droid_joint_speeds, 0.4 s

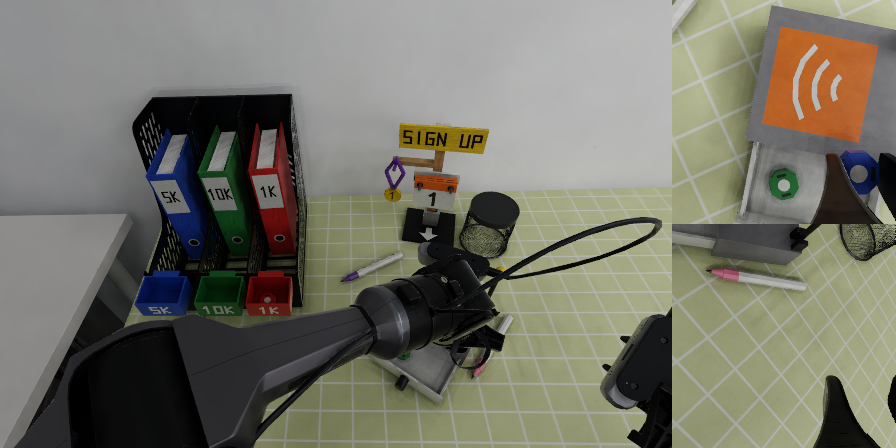R joints 9 38 -24 -5 40 -43, 194 -281 162, 64 4 -76, 63 -59 51, 32. L joints -62 121 -94 14 51 -43, 276 -102 78, 32 -16 -94, -43 -90 1, 23. Camera 23 24 591, 67 4 -74, 0 -100 -5

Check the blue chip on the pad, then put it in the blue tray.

[0.00, 0.00, 0.00, 0.00, 0.00, 0.00, 0.69, 0.22, 0.23, -0.33, -0.21, -0.01, 0.66, 0.84]
